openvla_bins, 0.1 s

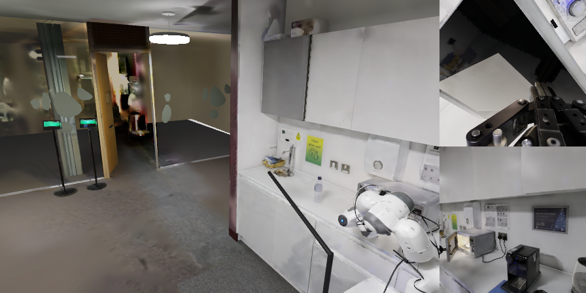R 1004 472 1721, 83 10 55, 24 83 -51, 0. Camera 1060, 0 -96 -27

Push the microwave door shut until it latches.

139 128 127 121 127 121 0
